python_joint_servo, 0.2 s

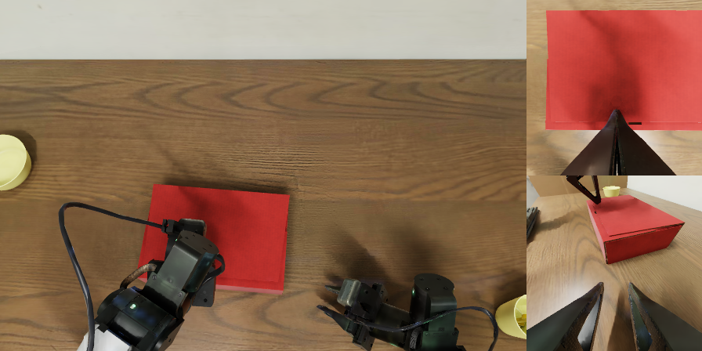R joints 1 75 9 17 -53 -45, 219 -112 52, 37 81 -46, 91 -42 0, 33. L joints -32 75 44 -33 -11 -25, 268 125 90, 45 -4 -89, -7 -100 1, 0. Camera 151 3 818, 37 0 -93, 1 -100 0
right.servo_j([0.026, 1.313, 0.158, 0.292, -0.927, -0.783])
right.gripper.move(0.033)
left.servo_j([-0.566, 1.315, 0.771, -0.584, -0.186, -0.432])
left.gripper.move(0.000)

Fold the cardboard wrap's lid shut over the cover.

right.gripper.move(0.034)
left.servo_j([-0.560, 1.021, 0.636, -0.530, -0.180, -0.429])
